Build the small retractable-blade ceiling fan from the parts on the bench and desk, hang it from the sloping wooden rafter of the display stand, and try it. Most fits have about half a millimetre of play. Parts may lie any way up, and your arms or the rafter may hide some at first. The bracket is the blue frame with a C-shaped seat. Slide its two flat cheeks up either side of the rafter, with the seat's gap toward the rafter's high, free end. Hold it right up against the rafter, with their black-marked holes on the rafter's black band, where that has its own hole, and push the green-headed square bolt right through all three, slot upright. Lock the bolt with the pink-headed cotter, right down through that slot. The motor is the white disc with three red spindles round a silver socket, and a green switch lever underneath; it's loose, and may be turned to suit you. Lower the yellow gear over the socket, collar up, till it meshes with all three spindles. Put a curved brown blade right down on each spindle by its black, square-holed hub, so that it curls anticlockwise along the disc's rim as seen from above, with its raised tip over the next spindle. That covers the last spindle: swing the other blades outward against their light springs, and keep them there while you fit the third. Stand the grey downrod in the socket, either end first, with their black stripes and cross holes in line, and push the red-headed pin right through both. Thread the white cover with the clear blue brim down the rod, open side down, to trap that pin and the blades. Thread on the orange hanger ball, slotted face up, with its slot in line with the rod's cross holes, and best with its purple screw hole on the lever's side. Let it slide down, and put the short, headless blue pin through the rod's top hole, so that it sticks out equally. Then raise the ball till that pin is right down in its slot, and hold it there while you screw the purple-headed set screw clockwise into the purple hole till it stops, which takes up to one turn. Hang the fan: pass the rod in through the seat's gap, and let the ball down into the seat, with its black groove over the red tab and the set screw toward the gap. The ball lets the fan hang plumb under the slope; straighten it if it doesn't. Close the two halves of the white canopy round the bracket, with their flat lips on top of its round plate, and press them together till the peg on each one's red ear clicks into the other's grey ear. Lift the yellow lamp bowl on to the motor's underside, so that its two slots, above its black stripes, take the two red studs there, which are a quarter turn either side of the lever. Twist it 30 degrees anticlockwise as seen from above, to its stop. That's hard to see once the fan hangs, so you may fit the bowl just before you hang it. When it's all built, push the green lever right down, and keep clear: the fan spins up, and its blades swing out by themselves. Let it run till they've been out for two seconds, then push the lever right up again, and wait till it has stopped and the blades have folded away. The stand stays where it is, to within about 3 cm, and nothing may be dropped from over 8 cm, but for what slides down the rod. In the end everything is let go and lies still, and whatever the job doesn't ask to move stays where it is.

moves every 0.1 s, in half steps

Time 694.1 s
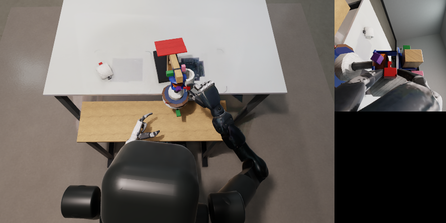C568 R520703361422522559495404529019e591737282 L484764344592503540461494592086e434764245

hold
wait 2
R494502500500498498490
R490500499502496498490
R488498499
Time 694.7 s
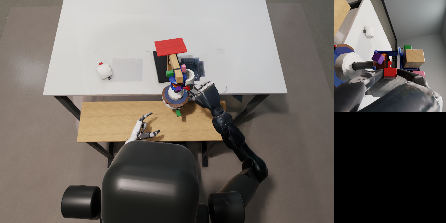C568 R520704361422522559495404529019e591737282 L484764344592503540461494592086e434764245

R486498499502496500490
R484498497
R482500495
R484500495
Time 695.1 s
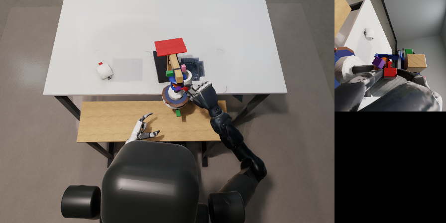C568 R517704360422522558494404528019e589738283 L484764344592503540461494592086e434764245

R486502497
R486500497
R484498497
R484498497
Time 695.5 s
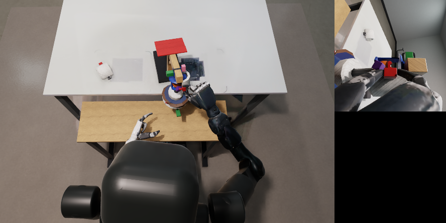C568 R516704360422521559495404528019e588739283 L484764344592503540461494592086e434764245

R484498495
R484500495
R484500495
R488500497
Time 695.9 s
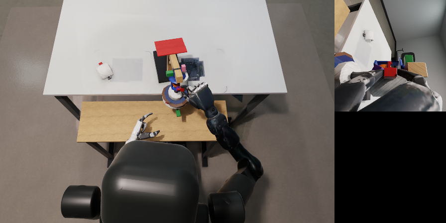C568 R514704359422521559495404528019e587739283 L484764344592503540461494592086e434764245

R494500498
R494500498
R496500498
R496500498
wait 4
R500500500500500500518
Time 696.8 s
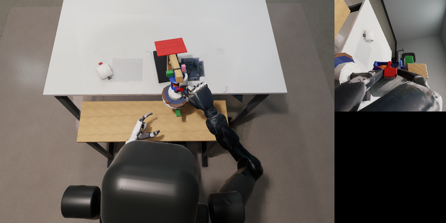C568 R513704359422522558494404528019e587739284 L484764344592503540461494592087e434764245

R500500500500500500518
R500500500500500500513
hold
hold
